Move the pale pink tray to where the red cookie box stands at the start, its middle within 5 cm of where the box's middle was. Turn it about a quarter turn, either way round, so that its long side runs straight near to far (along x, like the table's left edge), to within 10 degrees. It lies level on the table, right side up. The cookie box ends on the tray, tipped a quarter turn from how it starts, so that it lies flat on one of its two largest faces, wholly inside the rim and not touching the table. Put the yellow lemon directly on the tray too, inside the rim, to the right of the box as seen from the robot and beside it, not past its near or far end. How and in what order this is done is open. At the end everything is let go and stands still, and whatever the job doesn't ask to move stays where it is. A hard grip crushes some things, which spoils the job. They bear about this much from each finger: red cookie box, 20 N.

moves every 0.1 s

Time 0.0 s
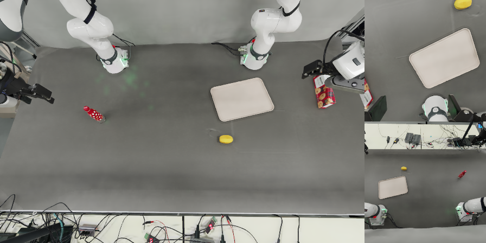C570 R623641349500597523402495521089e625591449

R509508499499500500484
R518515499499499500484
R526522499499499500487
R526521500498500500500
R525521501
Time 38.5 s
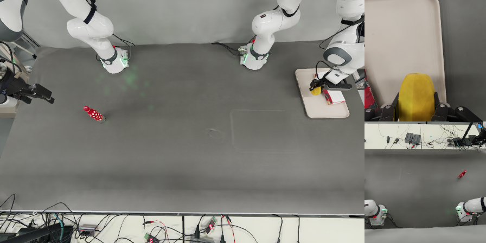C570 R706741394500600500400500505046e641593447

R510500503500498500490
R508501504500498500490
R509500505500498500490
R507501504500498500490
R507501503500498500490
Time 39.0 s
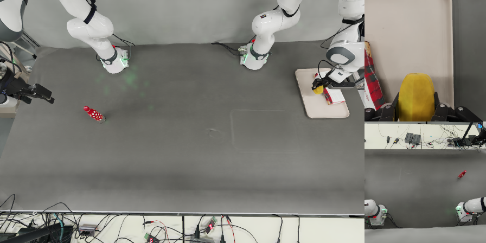C570 R710741396500600499400500501046e642594446

R507501503501498500490
R506500502
R504500501
hold
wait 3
R501510500
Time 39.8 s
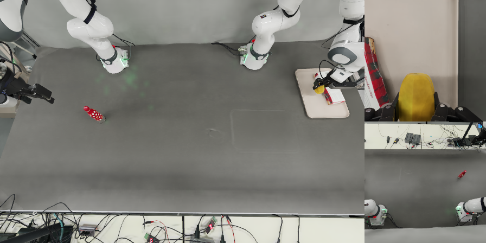C570 R712742397500600500400500500046e642594444

R500517500
R500519499
R500513498
R501508499
R500509500
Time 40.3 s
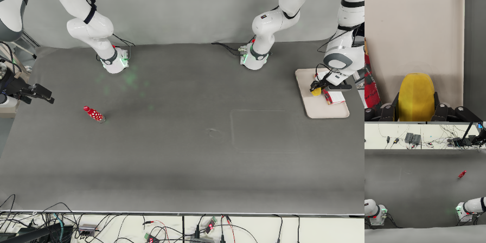C570 R712749397500600500400500500046e644597438

R500509499
R500507498
R501506499
R500507500
R500505499
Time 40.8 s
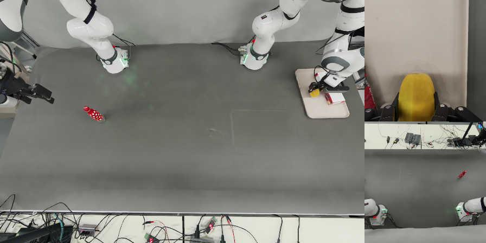C570 R711753397500600501400500500046e645599434

R500502499499499499518
R500500499499499499518
R499500499500500500518
R499500500500500500511
hold
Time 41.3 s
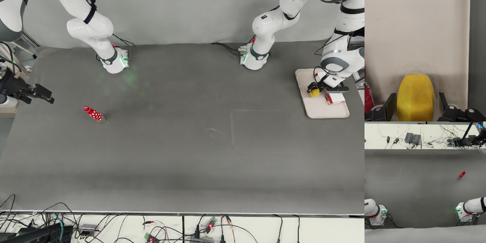C570 R712753397500600500400500499064e645599434

hold
hold
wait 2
R500490500
R500481500
R499466499
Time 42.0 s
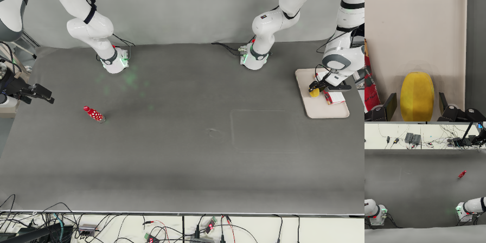C570 R712748396501600499400501499064e644597439

R499460499
R500456495
R501457493
R502461491
R501464490
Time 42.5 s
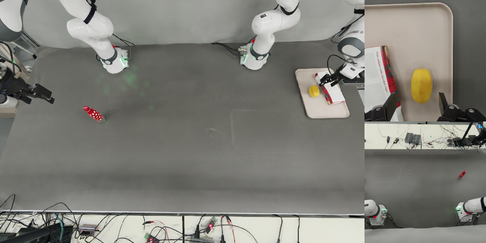C570 R712726393501600499400501499064e639591457

R500481495
R499495499
R499504501
hold
hold
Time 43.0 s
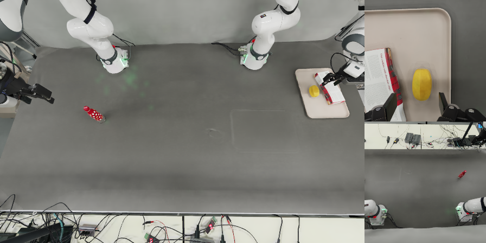C570 R712723392501600500400501499064e638591460

hold
hold
hold
hold
hold
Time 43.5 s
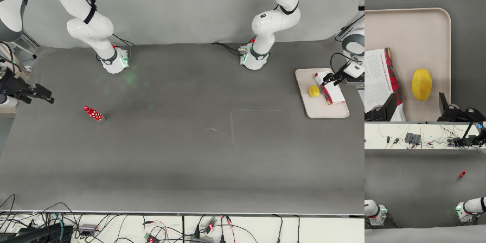C570 R712723392501600500400501499064e638591459

hold
hold
hold
hold
hold
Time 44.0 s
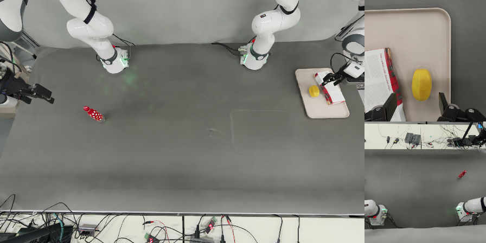C570 R712723392501600500400501499064e638591459

done
